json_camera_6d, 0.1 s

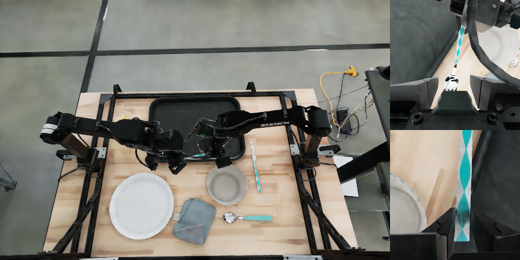R 59 92 953, -29 51 81, -34 -85 41, 13. L -59 88 863, 47 29 84, 54 65 -53, 45. Camera 1024, -1 -44 -90
{"right": {"position": [0.059, 0.092, 0.953], "rotation": [-0.894, 0.161, -0.419, -0.343, -0.847, 0.407], "gripper": 0.013}, "left": {"position": [-0.059, 0.088, 0.863], "rotation": [0.699, -0.699, -0.147, 0.542, 0.654, -0.528], "gripper": 0.045}}

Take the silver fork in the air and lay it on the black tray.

{"right": {"position": [0.049, 0.092, 0.962], "rotation": [-0.883, 0.169, -0.438, -0.360, -0.843, 0.400], "gripper": 0.000}, "left": {"position": [-0.037, 0.100, 0.891], "rotation": [0.850, -0.485, -0.205, 0.374, 0.830, -0.414], "gripper": 0.039}}
